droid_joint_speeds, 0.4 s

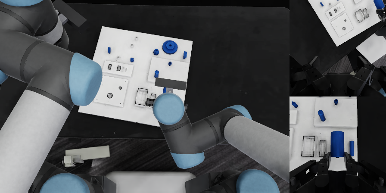R joints -158 -95 150 -164 -102 31, 297 -39 85, 36 -8 -93, -19 -98 1, 31. L joints -204 -117 116 -89 -90 18, 328 248 326, 1 -1 -100, -68 -74 0, 85. Camera -11 56 971, 36 -2 -93, -3 -100 1

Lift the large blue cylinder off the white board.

[0.01, -0.03, -0.01, 0.03, 0.00, 0.01, 1.00, 0.00, 0.00, 0.00, 0.00, 0.00, 0.00, 0.00]
